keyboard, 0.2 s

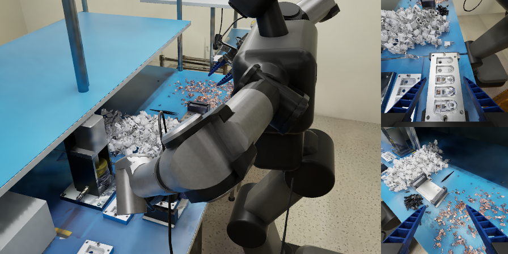R 107 616 1362, -72 65 -24, -30 1 95, 101. L -61 698 755, 27 67 69, 93 -1 -36, 96. Camera 755, 0 54 84, 100 0 0

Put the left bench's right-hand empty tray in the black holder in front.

L> d1 r8 s1
